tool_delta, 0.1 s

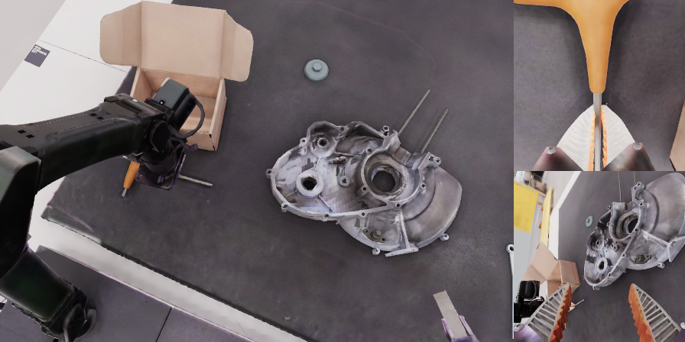R 238 511 -6, -9 46 88, 50 78 -36, 46. L -170 732 250, 1 100 2, 26 -2 97, 5. Camera 750, 0 94 33, 100 0 0

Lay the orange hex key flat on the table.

R500500500500500500499 L501495500502501500495
